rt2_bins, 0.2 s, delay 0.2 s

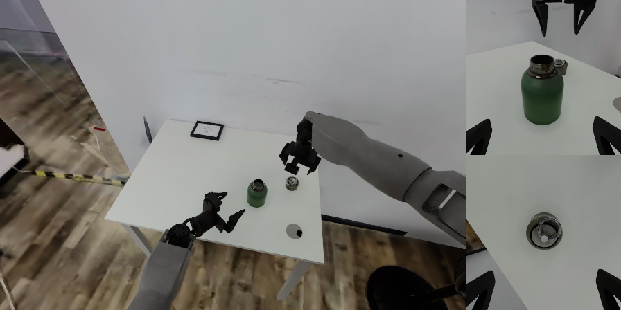R 704 -202 124, 1 -1 -100, 57 82 0, 89. L 565 47 110, 61 -78 -15, -79 -62 0, 89. Base. Camera 154 61 807, 67 -2 -74, -4 -100 0

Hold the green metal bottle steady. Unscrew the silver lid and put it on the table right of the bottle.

1 128 128 128 128 128 128 0 128 128 128 128 128 128 1 128 128 128
